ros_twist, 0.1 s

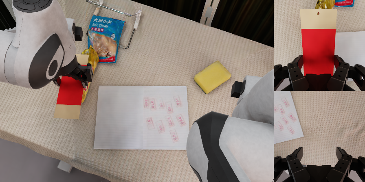R 341 -133 174, 3 -2 -100, 13 -99 2, 73. L 357 320 124, 0 0 -100, 31 -95 0, 65. Camera 94 15 837, 39 16 -91, 37 -93 0

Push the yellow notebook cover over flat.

right_twist: {linear: {x: 0.002, y: -0.088, z: 0.001}, angular: {x: 0.00, y: -0.01, z: -0.04}}
right_gripper: {position: 0.085}
left_twist: {linear: {x: 0.027, y: -0.147, z: -0.017}, angular: {x: -0.01, y: -0.01, z: 0.04}}
left_gripper: {position: 0.051}
